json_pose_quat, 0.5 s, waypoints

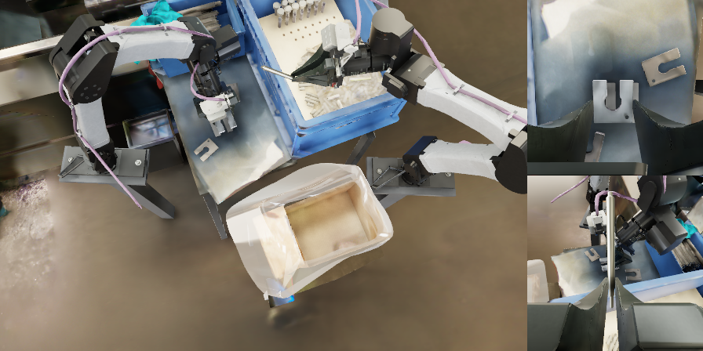R 134 -80 252, -13 98 -13, 98 14 12, 8. L 119 96 51, -60 -33 -73, -42 91 -6, 50. Camera -294 -30 1024, 26 1 -97, 4 -100 0
{"right": {"position": [0.134, -0.080, 0.252], "rotation": [0.469, -0.461, -0.593, -0.465], "gripper": 0.008}, "left": {"position": [0.119, 0.096, 0.051], "rotation": [0.353, 0.188, -0.910, 0.108], "gripper": 0.050}}

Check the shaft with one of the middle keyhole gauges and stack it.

{"right": {"position": [0.134, -0.079, 0.252], "rotation": [0.469, -0.460, -0.593, -0.466], "gripper": 0.000}, "left": {"position": [0.125, 0.111, 0.025], "rotation": [0.339, 0.207, -0.915, 0.072], "gripper": 0.007}}
